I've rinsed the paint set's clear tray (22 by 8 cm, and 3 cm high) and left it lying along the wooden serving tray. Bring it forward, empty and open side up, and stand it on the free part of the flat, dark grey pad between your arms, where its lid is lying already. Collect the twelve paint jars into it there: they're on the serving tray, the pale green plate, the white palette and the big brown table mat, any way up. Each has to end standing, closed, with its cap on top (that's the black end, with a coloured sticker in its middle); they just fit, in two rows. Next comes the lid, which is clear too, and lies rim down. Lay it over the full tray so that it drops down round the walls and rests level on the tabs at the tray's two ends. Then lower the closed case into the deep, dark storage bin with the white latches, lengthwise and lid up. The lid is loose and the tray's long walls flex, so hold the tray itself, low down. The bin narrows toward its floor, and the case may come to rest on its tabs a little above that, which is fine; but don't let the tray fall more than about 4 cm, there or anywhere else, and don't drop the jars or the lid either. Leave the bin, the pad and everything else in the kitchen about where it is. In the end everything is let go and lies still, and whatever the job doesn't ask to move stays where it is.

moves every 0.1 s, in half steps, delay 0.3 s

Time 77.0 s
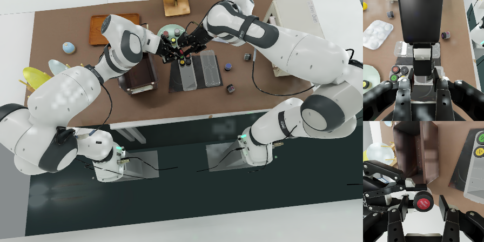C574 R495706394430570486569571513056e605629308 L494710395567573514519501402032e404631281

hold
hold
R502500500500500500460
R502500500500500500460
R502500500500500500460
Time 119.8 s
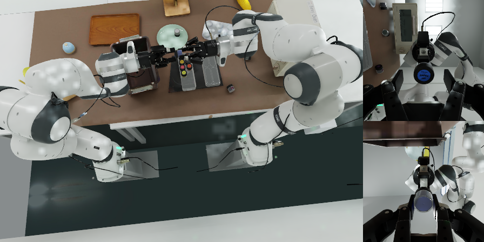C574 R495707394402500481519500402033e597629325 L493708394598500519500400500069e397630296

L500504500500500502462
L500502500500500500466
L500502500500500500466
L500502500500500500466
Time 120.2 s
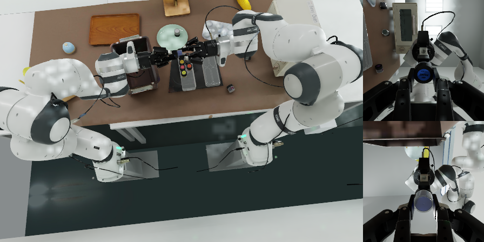C574 R495707394402500481519500402033e597629325 L493708394598500519500400500034e397629296

R500500498500500500524
R500500498500500500524
R508500501500500500524 L496506500
R516500502500500500516 L492508499
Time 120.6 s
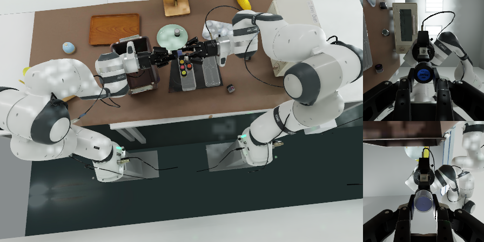C574 R495707394402500481519500402033e598629325 L493708394598500519500400500034e397629296

R537500510502500498500 L482514498500500504490
R557500516503500494500 L472518497
R573500530503500486500 L468524495501502514490
R582498543504502478500 L469524493500502522490
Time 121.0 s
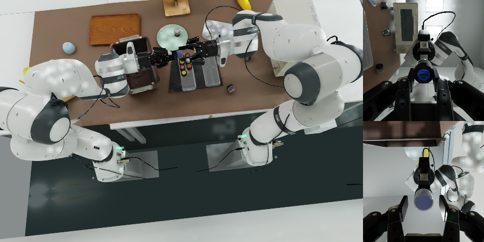C574 R496708394402501481519500402057e598629325 L492709394598500519500400501034e397629296

R559494534502502482500 L476514496498500520490
R549494549503502474500 L490508495497500528490
R544504563504502464500 L505508492496500536490
R532506560503500468500 L511506493497502532490
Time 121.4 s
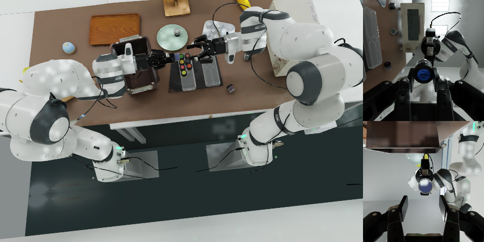C574 R506709398402507481520501402057e600629324 L489713393598507519507400502034e396629295

R531506574504502466500 L526502499496502534490
R532512584506502462500 L538506504496502540490
R524514575504502466500 L538510506496502534490
R523514585504502464500 L545514509496502536490
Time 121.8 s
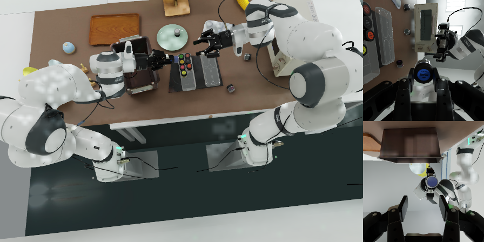C574 R513710404404522481520501402057e602629321 L488715392596522519521402504034e395630289

R523522593504502460500 L547522509494502540490
R515524584504502466500 L539522510495502534490
R514530594504502464500 L545526513494502536490
R514536600502500460500 L545536515492502539490
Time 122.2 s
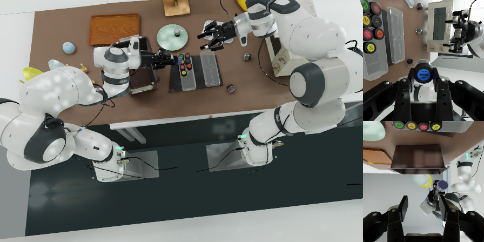C574 R518710411409536482519501402057e602629321 L492716391591537518537407506034e396630286

R509536589502500466500 L541536516493502533490
R506534599502500464500 L547542517492502535490
R509538606504500460500 L548548517492502539490
R506536593502502466500 L542546518491502533490
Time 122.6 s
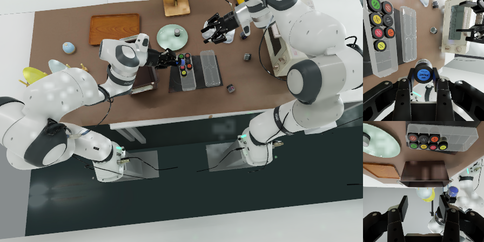C574 R523712422418555485519502402057e600629325 L495719391581557517556418509034e398630285

R506534599504502464500 L546548519491502533490
R507538603504502462500 L542554520490502537490
R505534591504502466500 L534548522491502531490
R502536597504502464500 L536550522491502533490
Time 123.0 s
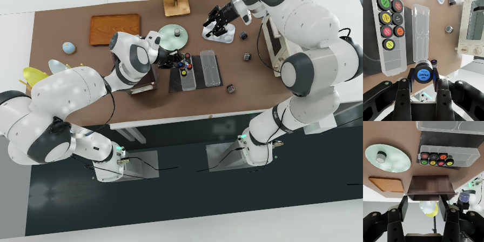C574 R526715432429569487520502402057e597630331 L499723390568571515571430511034e401630289

R503540603504502460500 L536554522490502535490
R498538592503502468500 L532550519489502531490
R496540598504502466500 L534552518487502531490
R499546604504502462500 L533558515484502537490
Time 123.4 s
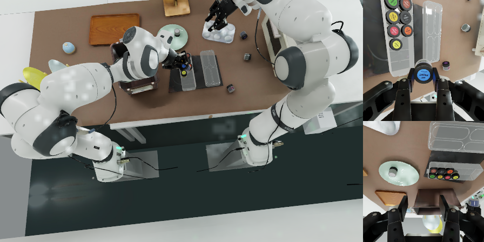C574 R530718443443581490519501402057e594632338 L502728391554583512583445512034e404630294

R497542590504502466500 L527550515487502531490
R494546596506502464500 L529552515485502533490
R496552598506500460500 L527558515484502537490
R493546586504500466500 L521552514485502531490
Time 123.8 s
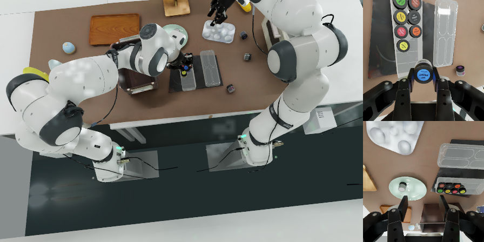C574 R534721452456589492519501402057e591634344 L504733391539591511590459513034e407631300

R491552584504502466500 L525552515485502529490
R494556576503502468500 L523554514485502527490
R497556570503502468500 L519554510485502529490
R492546554500500476500 L519544508488500521490
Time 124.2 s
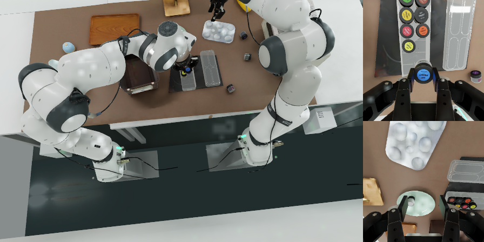C574 R536726464474596496519501402057e586639353 L506739391521598508597478514034e411633311

R489544545500500480500 L517540510488500517490
R490540539500502482500 L511538513491500513490
R490540535500502482500 L507536513491500513490
R489538529500502484500 L505534513493500513490
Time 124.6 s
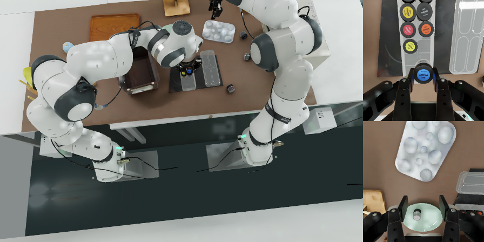C574 R537731471487599499519501402057e582644359 L508744391509600504599491514034e414636319

R487538527500502484500 L505534511493500511490
R488534523499502488500 L507530511493500509490
R488534521499500488500 L505530511493500507490
R488534521499500490500 L505530511493500507490
